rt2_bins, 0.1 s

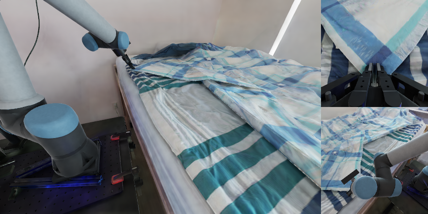R 468 -318 221, 1 -51 -86, -100 -1 0, 6. Camera -380 -212 466, 77 -29 -57, -34 -94 1

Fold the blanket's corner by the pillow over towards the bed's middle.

0 137 130 134 136 126 122 254
